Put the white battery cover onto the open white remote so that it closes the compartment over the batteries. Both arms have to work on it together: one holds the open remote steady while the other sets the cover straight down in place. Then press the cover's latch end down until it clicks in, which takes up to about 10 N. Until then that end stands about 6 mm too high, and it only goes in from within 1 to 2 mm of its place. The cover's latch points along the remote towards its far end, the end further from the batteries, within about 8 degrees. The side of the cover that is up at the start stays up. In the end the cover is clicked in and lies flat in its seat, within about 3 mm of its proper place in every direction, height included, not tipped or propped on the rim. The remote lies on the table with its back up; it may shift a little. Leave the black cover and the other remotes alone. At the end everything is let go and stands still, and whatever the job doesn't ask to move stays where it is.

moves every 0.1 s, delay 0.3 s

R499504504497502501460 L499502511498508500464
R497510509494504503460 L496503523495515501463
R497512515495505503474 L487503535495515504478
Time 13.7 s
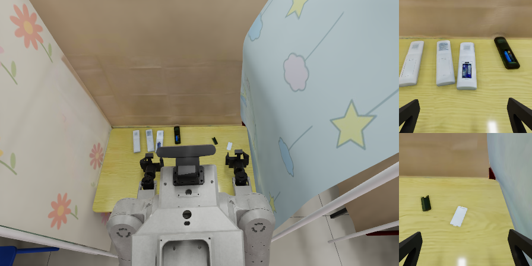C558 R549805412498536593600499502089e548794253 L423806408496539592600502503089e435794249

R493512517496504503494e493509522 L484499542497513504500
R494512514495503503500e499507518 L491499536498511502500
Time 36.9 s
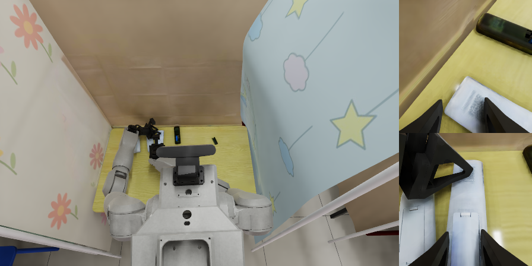C558 R423833445491560579600507506036e518790342 L421835472569563537552492415042e392778346

L500503497
L500503497
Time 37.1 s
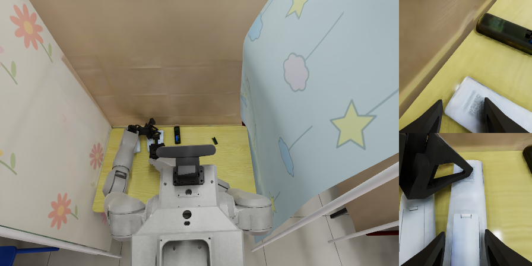C558 R423833445491560579600507506041e518790342 L421835472569563537552492415042e392778346

L500503497
L500503497
L500503497
L500503497
L500503497
L500503497
L500503497
R500493501500496502500 L500503497
R499486503500492503500 L500503497
R503487507500495502472 L500503497
R504493509500499501472 L500503497
R501496510500500502485e495499500 L500503497
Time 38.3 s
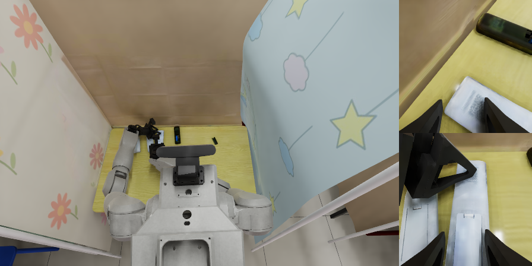C558 R423832445487560579599508510041e520790342 L421835472569563537552492415042e392778346

R499498509e492499499 L500503497
R497502507499500502500 L500503497
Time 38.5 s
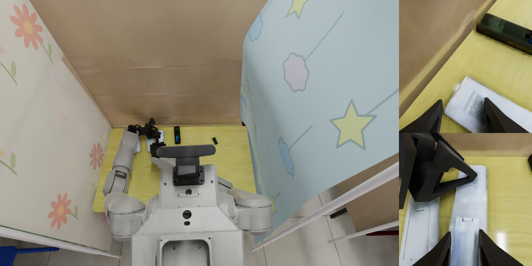C558 R424830446484560578599509513020e522790343 L421835472569563537552492415042e392778346

R494506503 L500503497
R498508500 L500503497
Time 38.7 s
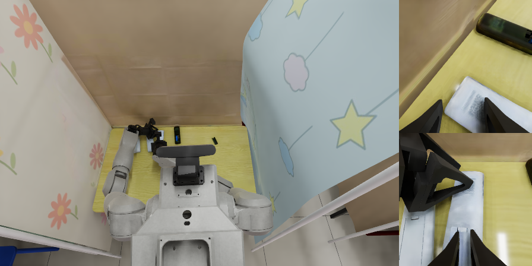C558 R425829449484560578599511512012e522790343 L421835472569563537552492415042e392778346

R501509497 L500503497
R504514495 L500503497
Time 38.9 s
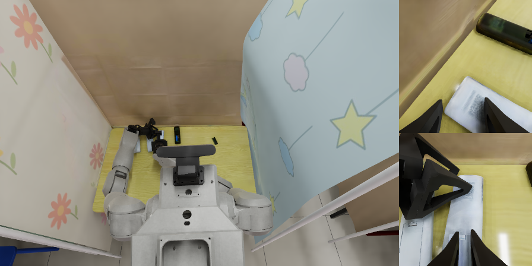C558 R425830450483560578599511513012e521790343 L421835472569563537552492415042e392778346

R505518493 L500503497
R504517493 L500503497
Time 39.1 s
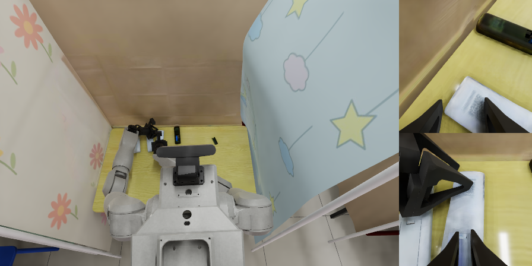C558 R424832450483561578598512513012e521790343 L421835472569563537552492415042e392778346

R506519492 L500503497
R506522490497500499500 L500503497
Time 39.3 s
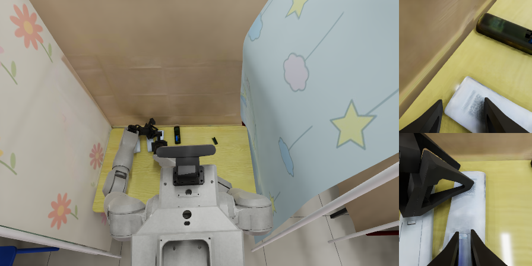C558 R424832450482559579598513513012e521790343 L421835472569563537552492415042e392778346

R506521490497500499500 L500503497
R507523490497500498500 L500503497
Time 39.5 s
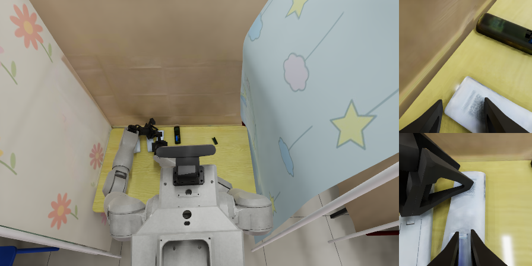C558 R424833450481558579598514513012e521790342 L421835472569563537552492415042e392778346

R507525489496500498500 L500503497
R508527488496500497500 L500503497
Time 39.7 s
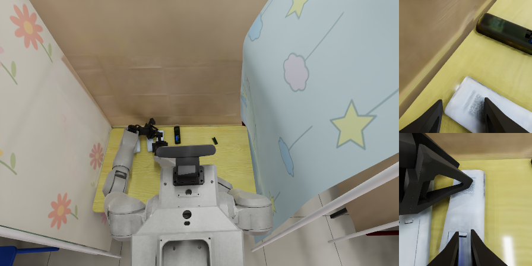C558 R425834450481557580598515513012e521790342 L421835472569563537552492415042e392778346

R509529488495500497500 L500503497
R510532487495500497500 L500503497
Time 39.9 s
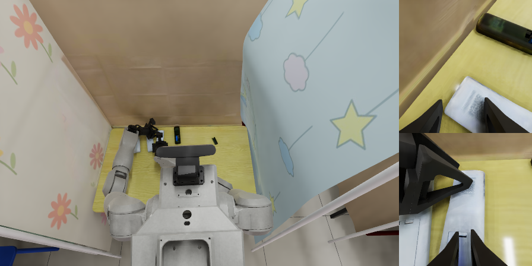C558 R425834450481556580598515513012e522791342 L421835472569563537552492415042e392778346

R509531487494499497500 L500503497
R509531487494499497500 L500503497
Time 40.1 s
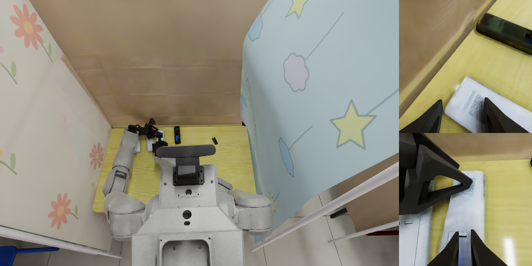C558 R425834450481556581598515513012e522791342 L421835472569563537552492415042e392778346

R509531487494499497500 L500503497
R509531487494499497500 L500503497
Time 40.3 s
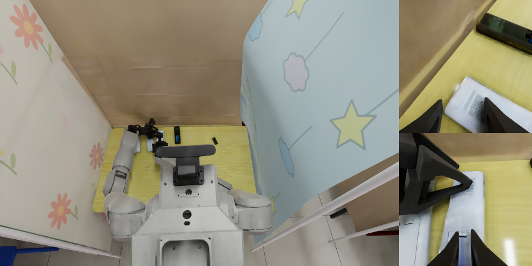C558 R425834450481555581598515513012e522791342 L421835472569563537552492415042e392778346

R509531487493499497500 L500503497
R509531487493499497500 L500503497
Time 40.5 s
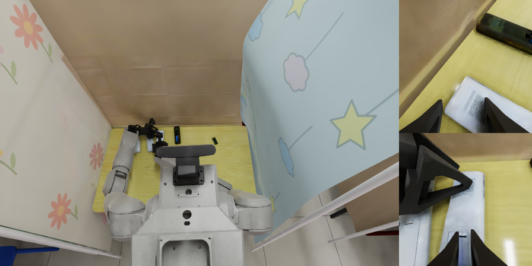C558 R425834450481555582598515513012e522791341 L421835472569563537552492415042e392778346

R510531487493499497500 L500503497
R510531487493499497500 L500503497
R509531487493499497500e501504491 L500503497
R509531487493500497500e501504491 L500503497
R509531486493500497500 L500503497
R509531487493500497500 L500503497
R510531487493500497500 L500503497
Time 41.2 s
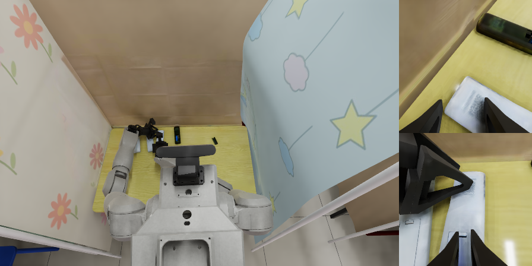C558 R424834450480554581598515513012e522791341 L421835472569563537552492415042e392778346

R505517491493500497500 L499498500
R500504495493500497500 L497492503
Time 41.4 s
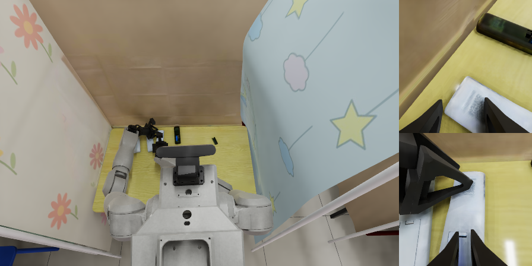C558 R424834450480554582598515513012e521791341 L421835472569563537552492415042e392778346

R497496498494500497500 L497489505
R497483492497500498517 L496477506500500500514
R497471486499500499517 L495465507501499499509
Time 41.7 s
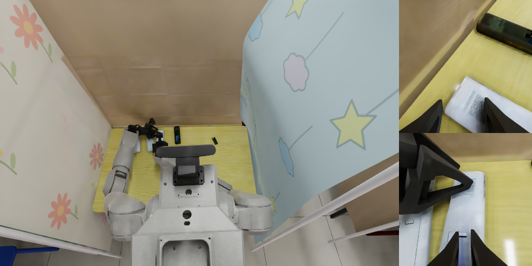C558 R424834450480556580598515513012e521791341 L421835472569563536552492415042e392778346

R497474481500500501530 L492464503
R498486480500500501522 L490471501
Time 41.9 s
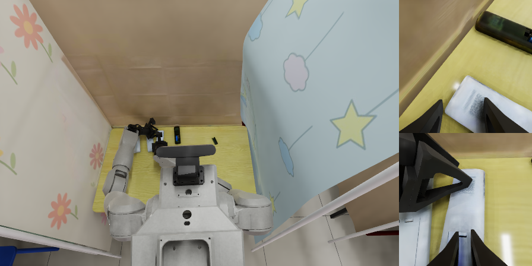C558 R425833449482560578598513513016e521791341 L421835471568565534552491415044e392777346

R501495481499500500511 L490479498
R503499485e498507481 L493486496
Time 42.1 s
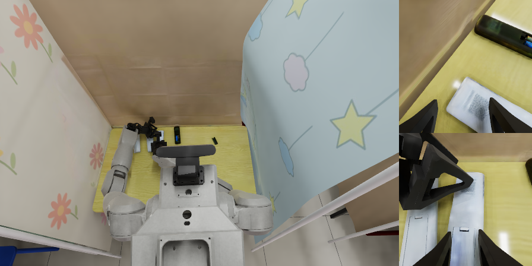C558 R424827446482560578598512513033e522791340 L420830472568565534552491415052e390777346

R501498488e494507481 L495487498
R499498489 L497485500
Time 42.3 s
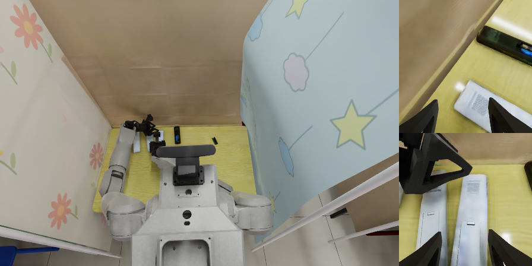C558 R424824443482560578598513513048e522792338 L418825472568565536552492415051e388776345

R494496488 L498484501
R496494491 L497484501
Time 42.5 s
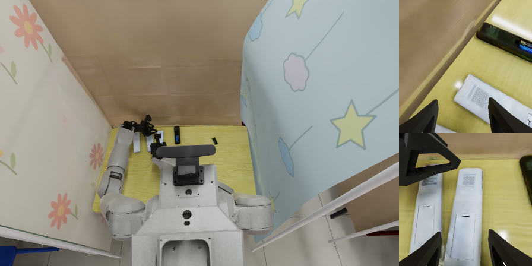C558 R426825441484561578599511512049e523794335 L416825471567565535552491415051e386776344

R499494492e494503487 L497486500
R499497491e492504484 L497487500
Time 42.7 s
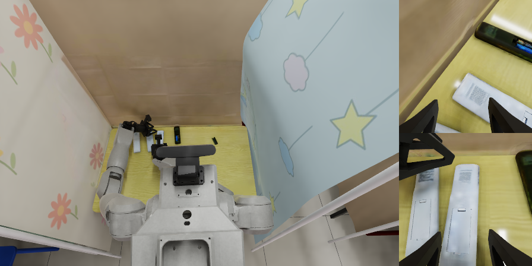C558 R426825439483561577599512512049e523795333 L416824470567565535552491415051e386776343

R497500491 L499488501
R495499494 L499489502
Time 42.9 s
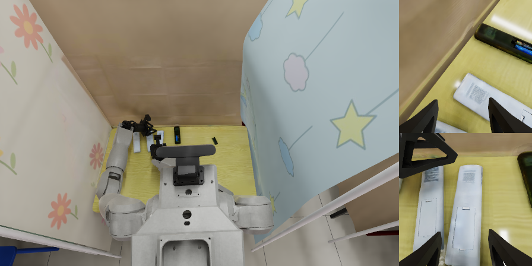C558 R426823438483560578599512512049e522795331 L415822470567565535552491415051e385776343

R497498499 L500490502
R498498500 L501490502
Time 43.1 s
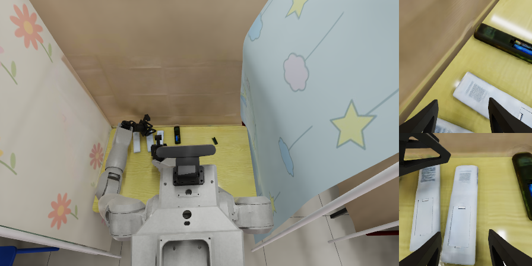C558 R427823437484561578599511511049e522796329 L415822469567565535552491415051e384776342

R498497500 L501490502
R498498500 L500493502
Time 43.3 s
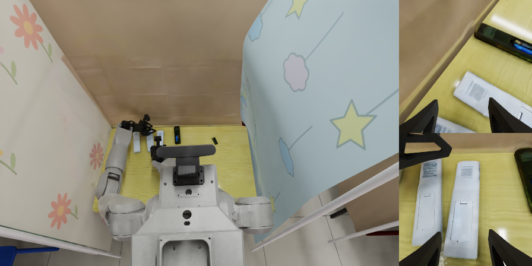C558 R426823436484561577599511512049e521796328 L414822469567565535552491415051e384776342

R498498500 L500496502
L500497501
